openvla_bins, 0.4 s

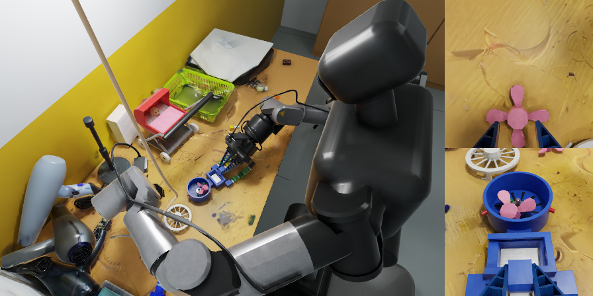R 2 76 958, -65 74 16, -61 -64 47, 18. L -241 164 878, -7 21 98, 99 -13 9, 28. Camera 866, 0 -59 -81

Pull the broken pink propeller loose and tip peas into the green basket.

135 94 102 128 128 128 0 128 128 128 128 128 128 70
